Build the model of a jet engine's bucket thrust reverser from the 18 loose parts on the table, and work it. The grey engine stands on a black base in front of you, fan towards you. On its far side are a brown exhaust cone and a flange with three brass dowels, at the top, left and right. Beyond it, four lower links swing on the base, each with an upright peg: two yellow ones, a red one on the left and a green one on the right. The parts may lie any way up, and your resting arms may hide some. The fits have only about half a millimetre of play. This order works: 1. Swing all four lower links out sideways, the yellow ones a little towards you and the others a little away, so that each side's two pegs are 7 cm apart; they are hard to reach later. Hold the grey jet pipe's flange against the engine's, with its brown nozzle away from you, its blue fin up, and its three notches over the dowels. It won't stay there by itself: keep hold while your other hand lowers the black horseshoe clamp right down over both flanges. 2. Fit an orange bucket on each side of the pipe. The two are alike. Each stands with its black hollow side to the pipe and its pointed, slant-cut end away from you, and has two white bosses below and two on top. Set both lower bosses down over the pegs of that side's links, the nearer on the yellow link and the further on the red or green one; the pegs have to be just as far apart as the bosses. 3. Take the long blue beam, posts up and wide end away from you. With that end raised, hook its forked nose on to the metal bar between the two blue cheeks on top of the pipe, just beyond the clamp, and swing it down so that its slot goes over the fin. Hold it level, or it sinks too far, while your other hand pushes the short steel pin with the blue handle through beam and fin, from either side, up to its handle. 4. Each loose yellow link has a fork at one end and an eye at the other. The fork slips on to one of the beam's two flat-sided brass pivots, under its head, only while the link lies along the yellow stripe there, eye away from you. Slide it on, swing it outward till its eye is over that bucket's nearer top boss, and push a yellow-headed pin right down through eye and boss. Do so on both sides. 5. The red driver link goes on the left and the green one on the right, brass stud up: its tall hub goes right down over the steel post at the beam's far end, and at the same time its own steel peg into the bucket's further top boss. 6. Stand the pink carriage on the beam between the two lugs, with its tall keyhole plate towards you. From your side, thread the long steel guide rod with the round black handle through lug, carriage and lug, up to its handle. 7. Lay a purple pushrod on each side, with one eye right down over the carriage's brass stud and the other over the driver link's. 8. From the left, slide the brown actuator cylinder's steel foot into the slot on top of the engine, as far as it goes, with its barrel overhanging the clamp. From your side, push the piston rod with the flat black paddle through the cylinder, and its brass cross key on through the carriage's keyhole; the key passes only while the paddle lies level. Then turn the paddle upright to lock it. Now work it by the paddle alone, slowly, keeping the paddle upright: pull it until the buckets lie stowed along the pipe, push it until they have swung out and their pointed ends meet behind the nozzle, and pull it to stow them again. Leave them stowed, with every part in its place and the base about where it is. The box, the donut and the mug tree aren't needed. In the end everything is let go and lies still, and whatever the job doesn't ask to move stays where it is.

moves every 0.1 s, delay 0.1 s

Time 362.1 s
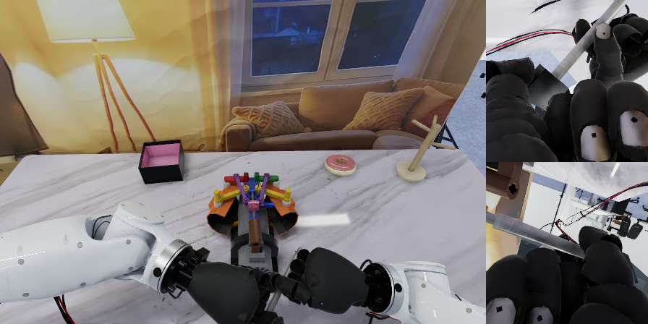C546 R516624297419559506552576461019e608597227 L509622282558580483574440471035e391576268

R504498501
R505495498
R507492495
R509490493
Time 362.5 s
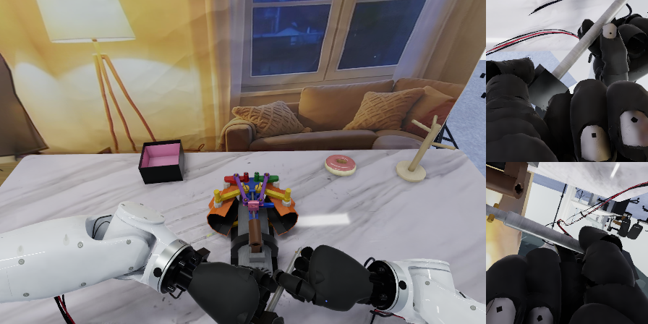C546 R518623297419559506553576461019e609595227 L509622282558580483574440471035e391576268

R512487491e514481496 L500500499502498503490
R513485489e516477495 L499500497503495507490
R507488503503500497506 L498498494505493510490
R500489519506502495506 L497498493507491511490
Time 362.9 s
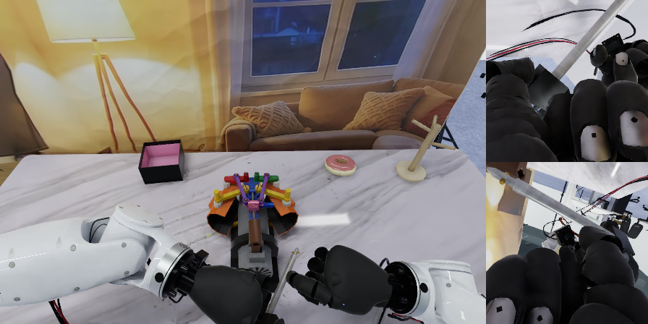C546 R523618295420559507553576462021e613590226 L509623282553584488580446473035e390575267

R496487532508503494500 L498498493506492510490
R495487535509503495500 L498499494505493509490
R497490532508503495500 L499500496505494508490
R497492533508504495500 L499500496504494508490
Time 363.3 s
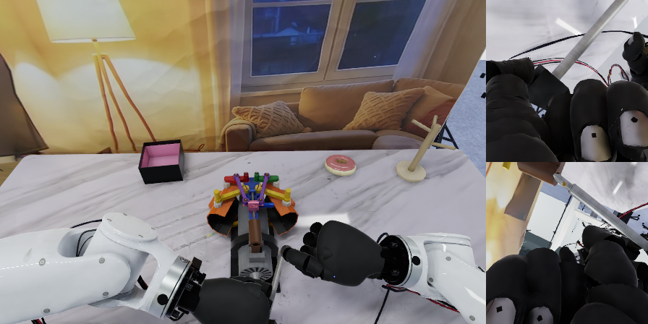C546 R522615306426565516558575467024e612591230 L508623280540592501590461480035e387573264

R496492536509504494500 L499501496504494509490
R496492535509504494500 L499501496505494508490
R496493535508503494500 L500501496505493508490
R496494534508503495500e493501523 L501502496505493509490
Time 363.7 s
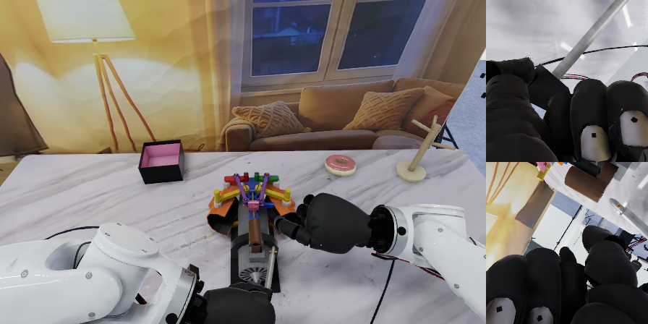C546 R520613321434569529564572473024e608594238 L507625279525596512596476489035e387573264

R496494530507503496500e494499521 L501502495504495508490
R497497525505502496500 L502502496504495508490e509510506
R497498521503501498500 L501503498505494508490e511512507
R497498517 L502502496504495507490
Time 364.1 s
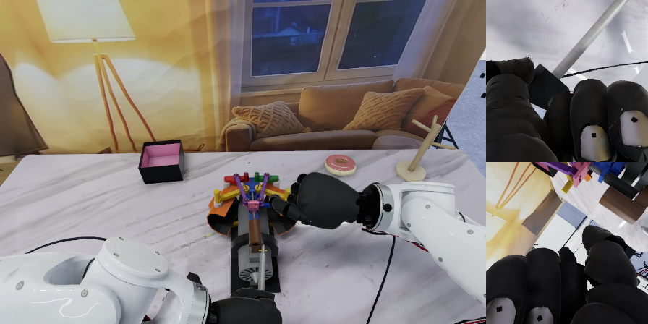C546 R520611331438570536566571476024e606594245 L507626279512597520599488496035e390575266

R498499509 L502500496502497504490
R499499503 L502504497502497504490
L501508499503495506490
L501507497502496505490
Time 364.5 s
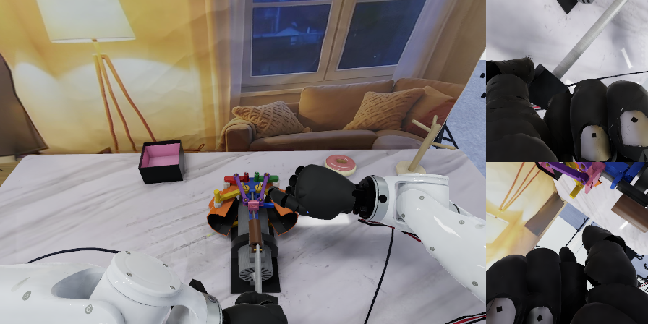C546 R519611335439570537567571476024e604595248 L507628279502597525600497502035e393578269

Re504495502 L502505498
Re504494502 L501506500
L500507502
L500508502
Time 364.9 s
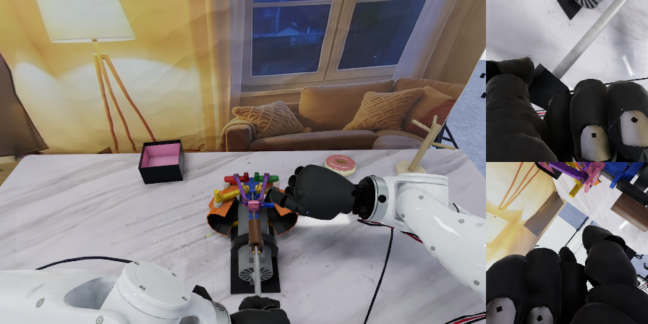C546 R519611334439570536567571476024e605594248 L507631279499597526600500504035e396580270

L500506501
L500502500
hold
hold
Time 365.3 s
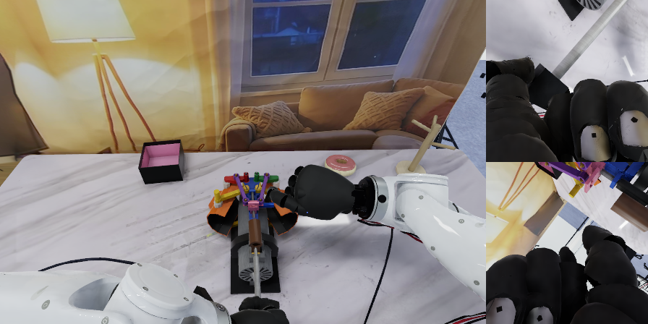C546 R519611334438570536567571476024e605594248 L507632279499597526600500504035e396580270

hold
hold
L502500501500499499490
L503499503500499497490
L502500504
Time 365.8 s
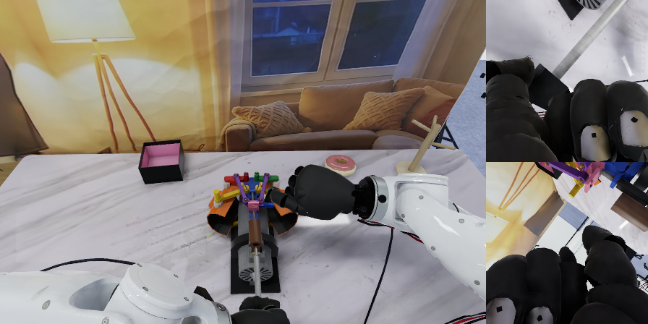C546 R519611334438570536566571476024e605594248 L508632279500597526600499505035e396580270

L499501506
L498500507
L498500507
L498500508
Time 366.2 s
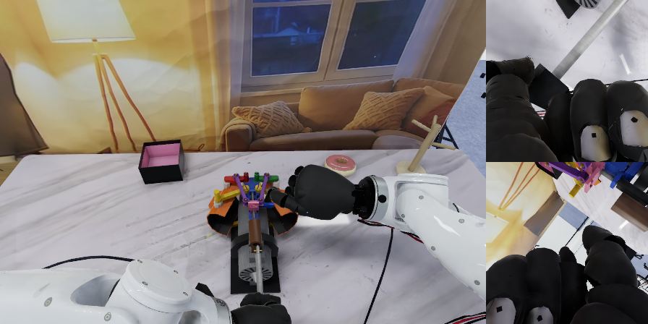C546 R519611334438570536566571476024e605594248 L508632280502597526600497505035e395580270

L499500508
L499500508
L499500507
L499500506
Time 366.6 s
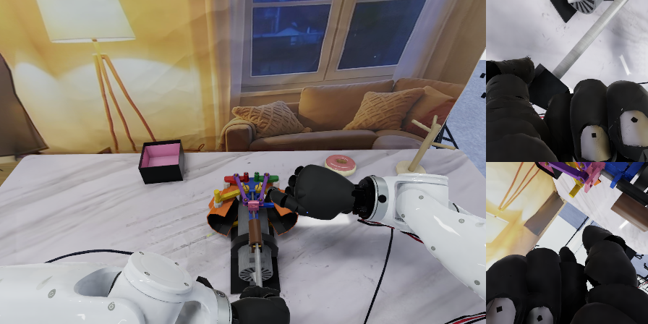C546 R519611334438570536566571476024e605594248 L508632283501597526600497505035e395580270

L499500506
L499499505
L499499505
L499499505
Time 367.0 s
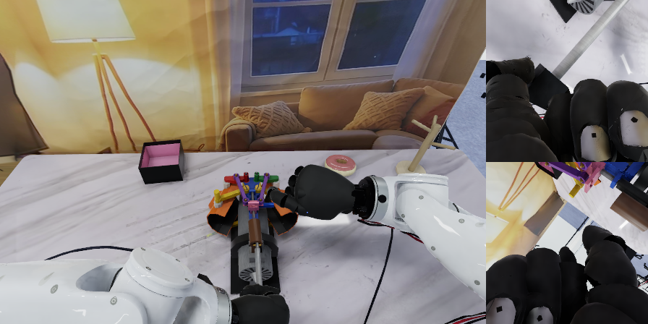C546 R519611334438570536566571476024e605594248 L508632283501597525600497504035e395579270

L499499505
L499499505
L499499505
L499499505
L499499504
L499499504
L499499503
L499500503
L499500502
hold
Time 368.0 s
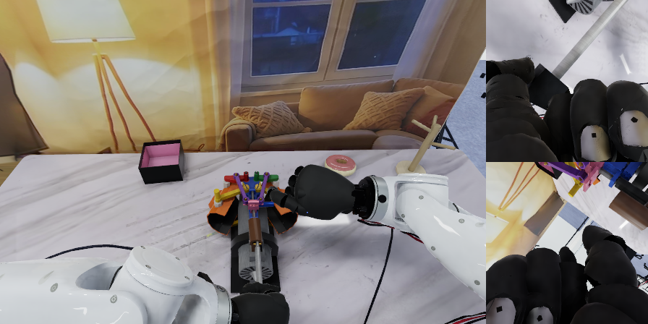C546 R519611334438570536566571476024e605594248 L508632284502597525600497504035e395579270

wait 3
L500500499
L500500498
L500500497
L500500497499499501490
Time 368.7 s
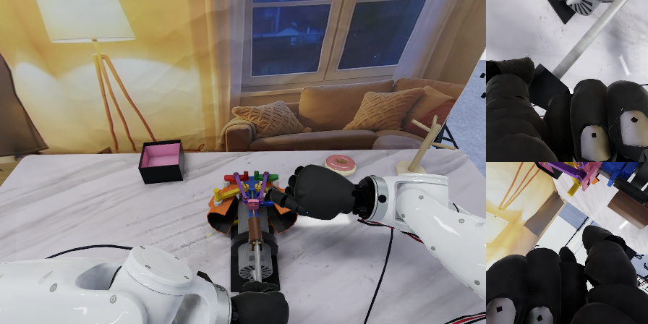C546 R519611334438570536566571476024e605594248 L507632285501596526600497506035e395579270

L501500493
L503500492
L503501492
L503500491498502499490
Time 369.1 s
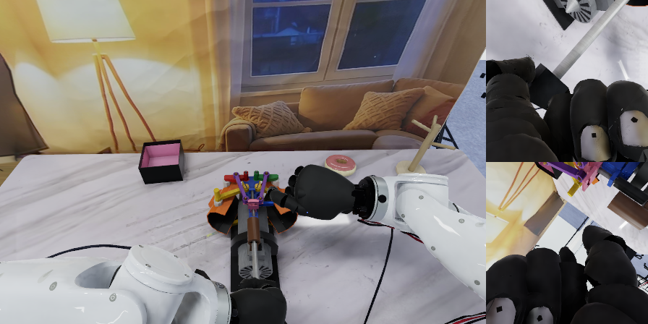C546 R519611334438570536566571476024e605594248 L507632286499596527600499508035e395579270

L503500491498502499490
L503501493
L502501495
L501501496
